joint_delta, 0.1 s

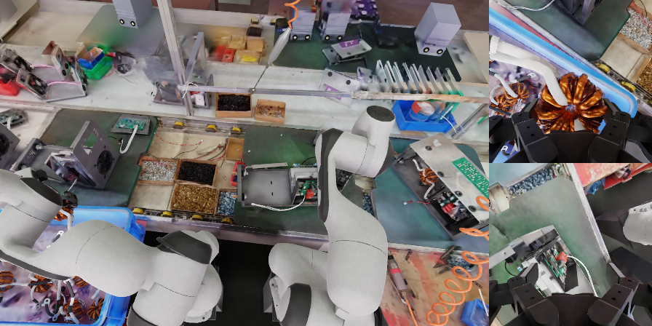R joints -13 -46 -7 -139 -6 93 56, 280 -331 370, -1 -2 -100, -87 49 0, 85. L joints 43 -32 27 -133 6 112 -10, 147 614 350, 20 8 -98, 50 -87 3, 74. Camera -193 14 1195, 54 0 -84, 2 -100 1

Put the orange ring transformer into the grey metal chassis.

L502470492489507509493460
